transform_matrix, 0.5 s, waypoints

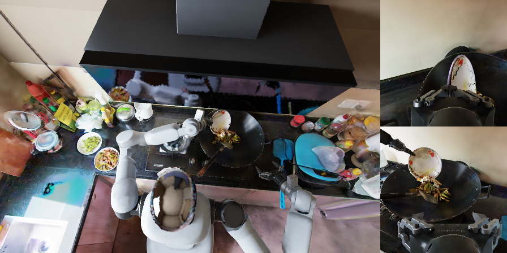R 297 -453 286, 75 33 -58, 39 -92 -1, 102. L 584 -151 259, 61 -43 -66, -43 -88 18, 4. Camera -93 -42 1394, 47 2 -88, 8 -100 2
right matrix: 0.535 0.395 0.747 0.297 0.221 -0.919 0.328 -0.453 0.816 -0.011 -0.579 0.286; gripper: 0.102
left matrix: 0.660 -0.433 0.614 0.584 -0.177 -0.884 -0.433 -0.151 0.730 0.178 -0.660 0.259; gripper: 0.004

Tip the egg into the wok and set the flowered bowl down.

left matrix: 0.504 -0.540 0.674 0.594 -0.351 -0.841 -0.411 -0.158 0.789 -0.030 -0.613 0.284; gripper: 0.000
